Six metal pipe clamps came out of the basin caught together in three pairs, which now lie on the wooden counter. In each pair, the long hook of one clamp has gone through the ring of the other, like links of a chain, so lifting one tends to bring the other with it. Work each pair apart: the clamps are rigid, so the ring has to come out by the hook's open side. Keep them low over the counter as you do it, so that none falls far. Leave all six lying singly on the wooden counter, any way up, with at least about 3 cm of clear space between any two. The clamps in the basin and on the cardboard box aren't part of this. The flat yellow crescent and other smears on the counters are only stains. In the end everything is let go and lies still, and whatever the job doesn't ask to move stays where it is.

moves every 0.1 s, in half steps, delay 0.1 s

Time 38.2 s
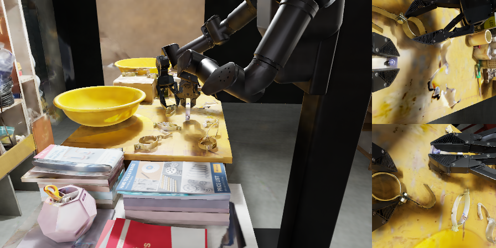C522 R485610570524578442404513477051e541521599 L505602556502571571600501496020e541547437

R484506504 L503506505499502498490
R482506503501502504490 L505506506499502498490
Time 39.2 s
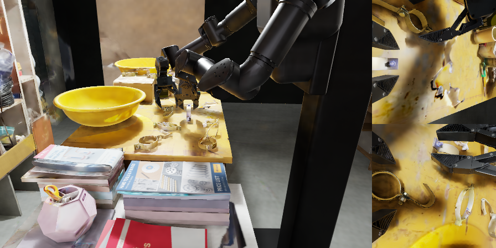C522 R482612571520579442403508477076e537523594 L505604557505573569600499494045e538545439

Re506500508
Re506500508
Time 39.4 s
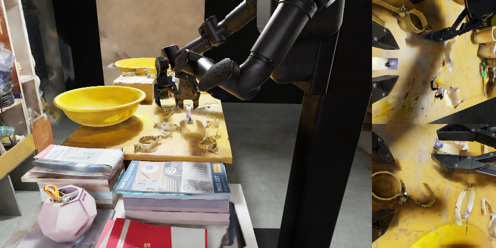C522 R481612571520579442403508477076e537523594 L505604557505573569600499494045e538545439

Re506500508
Re506500508
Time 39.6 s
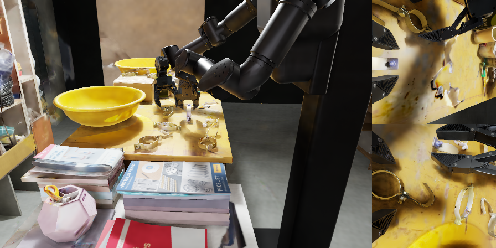C522 R481612571520579442403508477076e537523594 L505604557505573569600499494045e538545439

Re506500508
Re508498509
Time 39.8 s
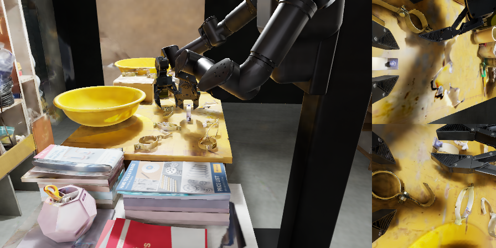C522 R481612571520579442403508477076e537522595 L505604557505573569600499494045e538545438

R500490508502500499500e509492517 L503482490502502501500
R499480516504498499500e509486524 L504462480506504502500
R499474525504496499500 L500448466507504504500
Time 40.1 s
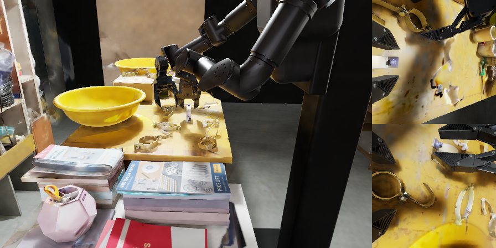C522 R482611572521579442403509477076e537522596 L506602556506572569600499493045e538545436

R494472525504496499500 L498444458505502504500
R490476518 L498456466
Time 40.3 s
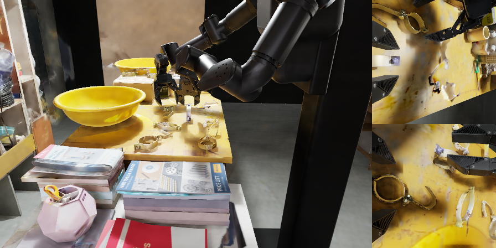C522 R482608574522580444404510475076e538520597 L506596552506570571600500492045e538544432

R493478517 L497458463503502503500
R495476515501500502500 L498454453
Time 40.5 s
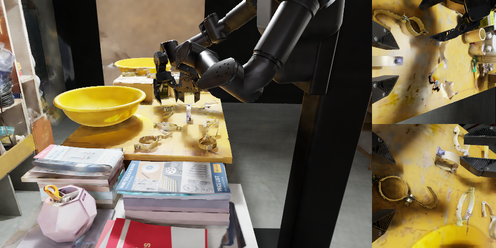C522 R481606577523580445404510475076e538519599 L507591548506569572600501491045e537543426

R492474519 L492452443
R493482510 L494470465
